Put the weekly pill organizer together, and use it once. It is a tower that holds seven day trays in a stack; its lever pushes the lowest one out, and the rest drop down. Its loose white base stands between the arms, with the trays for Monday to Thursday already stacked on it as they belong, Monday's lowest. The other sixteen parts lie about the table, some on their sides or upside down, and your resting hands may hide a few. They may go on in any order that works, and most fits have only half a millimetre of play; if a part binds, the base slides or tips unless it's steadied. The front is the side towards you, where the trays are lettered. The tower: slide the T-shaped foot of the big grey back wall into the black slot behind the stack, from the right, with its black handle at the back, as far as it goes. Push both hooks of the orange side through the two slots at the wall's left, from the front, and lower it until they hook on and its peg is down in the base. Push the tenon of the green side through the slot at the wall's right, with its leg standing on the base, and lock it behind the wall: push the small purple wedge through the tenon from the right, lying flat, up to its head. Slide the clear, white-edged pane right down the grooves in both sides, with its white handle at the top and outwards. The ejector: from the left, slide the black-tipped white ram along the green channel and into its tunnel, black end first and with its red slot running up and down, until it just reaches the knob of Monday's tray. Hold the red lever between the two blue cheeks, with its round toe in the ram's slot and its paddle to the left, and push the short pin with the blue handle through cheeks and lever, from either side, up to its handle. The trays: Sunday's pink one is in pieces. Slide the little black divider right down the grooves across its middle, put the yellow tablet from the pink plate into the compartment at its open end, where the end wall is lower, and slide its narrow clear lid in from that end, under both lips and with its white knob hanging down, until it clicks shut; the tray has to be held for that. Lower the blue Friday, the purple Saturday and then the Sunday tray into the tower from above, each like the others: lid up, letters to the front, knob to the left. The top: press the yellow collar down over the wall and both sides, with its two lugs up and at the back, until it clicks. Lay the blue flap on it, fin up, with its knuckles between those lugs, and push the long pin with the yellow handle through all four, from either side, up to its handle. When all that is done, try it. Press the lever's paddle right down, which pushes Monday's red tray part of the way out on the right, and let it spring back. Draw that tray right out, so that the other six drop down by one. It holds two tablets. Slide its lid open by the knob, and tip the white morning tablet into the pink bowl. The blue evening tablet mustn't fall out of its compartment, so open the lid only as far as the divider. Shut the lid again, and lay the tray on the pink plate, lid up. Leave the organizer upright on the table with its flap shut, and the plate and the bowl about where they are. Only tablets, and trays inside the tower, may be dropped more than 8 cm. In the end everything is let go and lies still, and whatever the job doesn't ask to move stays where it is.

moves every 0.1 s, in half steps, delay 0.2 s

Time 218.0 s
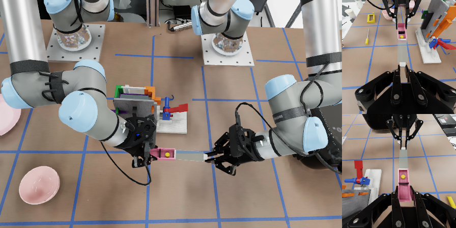C562 R500672304550587500500500400036 L542675302435576502503500600017

L495500504
L496500503
L496500503
hold
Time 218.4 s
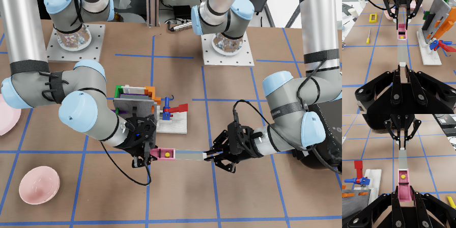C562 R500672304550587500500500400036 L542674303436576500499500600017

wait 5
L488500500
L476500498
L463498500
L454498500501500498490
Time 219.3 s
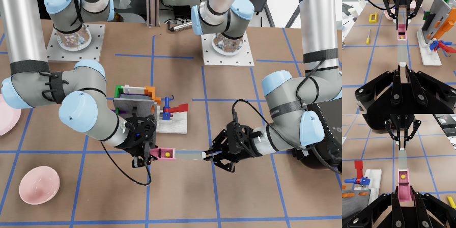C562 R500672304550587500500500400036 L541674303436576500499500600017

L450498499
L450500499
L453500499
L455502498
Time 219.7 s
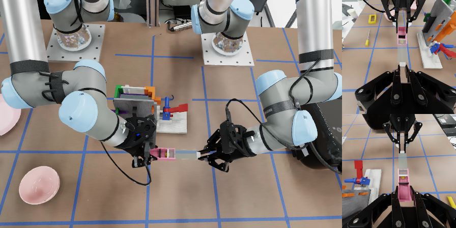C562 R500672304550587500500500400036 L536674303436577500499500600017

L453502499
L450502499
L448502498
L445502499
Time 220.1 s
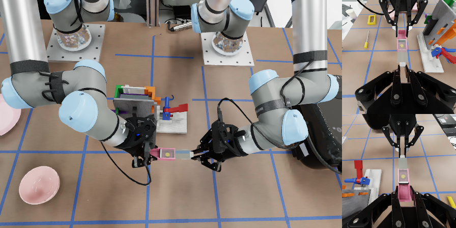C562 R500672304550587500500500400036 L530674303436577500499499600017

L450502499
L455502498
L464502498
L471502498
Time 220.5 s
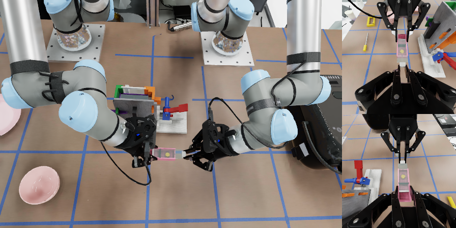C562 R500672304550587500500500400036 L524674303436577500499499600017

L479502497
L483502497
L488502498
L492502498
